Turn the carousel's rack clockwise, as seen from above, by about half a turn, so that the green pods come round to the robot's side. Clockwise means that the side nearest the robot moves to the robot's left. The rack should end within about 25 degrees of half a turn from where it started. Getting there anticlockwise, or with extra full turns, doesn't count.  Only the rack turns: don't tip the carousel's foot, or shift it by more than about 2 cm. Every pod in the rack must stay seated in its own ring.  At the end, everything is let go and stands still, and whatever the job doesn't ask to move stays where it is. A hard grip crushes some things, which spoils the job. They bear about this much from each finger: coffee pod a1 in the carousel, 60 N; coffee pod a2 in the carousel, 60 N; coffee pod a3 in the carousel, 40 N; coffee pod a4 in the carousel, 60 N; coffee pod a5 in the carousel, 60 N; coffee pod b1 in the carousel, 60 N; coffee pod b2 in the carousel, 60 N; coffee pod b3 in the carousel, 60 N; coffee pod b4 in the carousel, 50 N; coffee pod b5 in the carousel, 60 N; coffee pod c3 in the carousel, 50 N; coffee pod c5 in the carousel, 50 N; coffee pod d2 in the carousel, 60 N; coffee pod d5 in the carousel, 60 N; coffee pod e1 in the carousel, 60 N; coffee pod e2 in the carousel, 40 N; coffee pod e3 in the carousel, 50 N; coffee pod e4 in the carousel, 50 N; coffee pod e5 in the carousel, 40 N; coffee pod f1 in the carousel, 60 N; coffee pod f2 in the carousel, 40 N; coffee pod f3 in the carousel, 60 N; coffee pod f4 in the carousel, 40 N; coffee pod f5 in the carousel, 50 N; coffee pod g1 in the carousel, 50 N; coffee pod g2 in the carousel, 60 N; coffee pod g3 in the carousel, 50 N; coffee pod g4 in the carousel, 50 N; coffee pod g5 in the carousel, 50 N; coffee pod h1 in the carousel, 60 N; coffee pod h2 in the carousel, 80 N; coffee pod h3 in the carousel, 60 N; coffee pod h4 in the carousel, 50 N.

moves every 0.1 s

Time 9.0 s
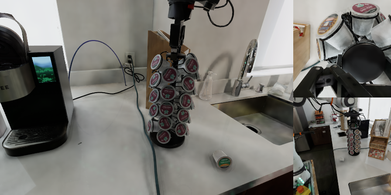C525 R530528381500600500469500405068e615448296

R499499500500500500460
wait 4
R499500500500505500490
R499501500500510500490
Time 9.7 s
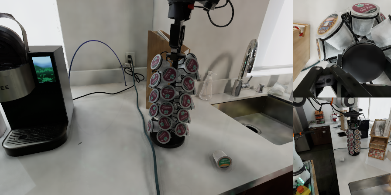C525 R530528381500600500468500405068e615448296

R499501500500521500490
R499501500500530500490
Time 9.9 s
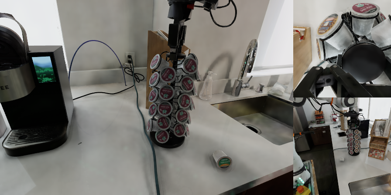C525 R530528381500600500463500407068e615448296

R499501500500540500490
R499501500500547500490
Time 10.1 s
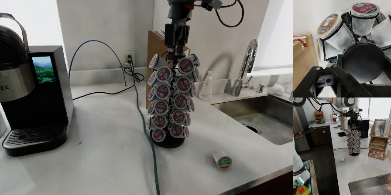C525 R530528381500600500442500418068e615448296

R499501500500552500490
R499501500500554500490
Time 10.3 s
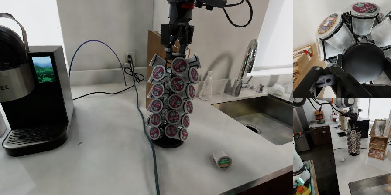C525 R530528381500600500424500436068e615448296

R499501500500554500490
R499501500500555500490
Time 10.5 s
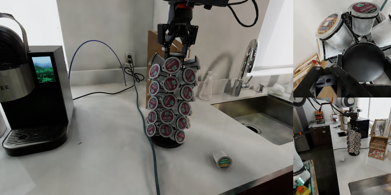C525 R530528381500600500409500458068e615448295

R499501500500555500490
R499501500500555500490
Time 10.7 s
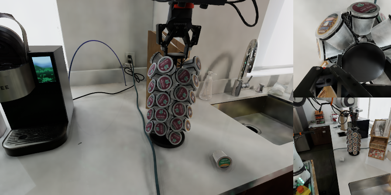C525 R530528381500600500401500484068e614448295

R499501500500555500490
R499501500500555500490
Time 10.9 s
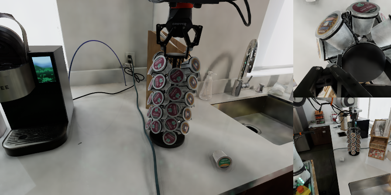C525 R530528380500600500401500511068e614448295

R499501500500555500490
R499501501500555500490
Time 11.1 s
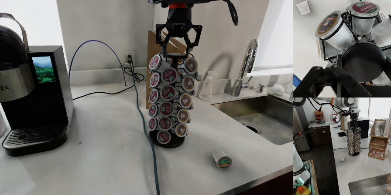C525 R530528380500600500407500537068e614448295

R500501501500555500490
R500501501500555500490
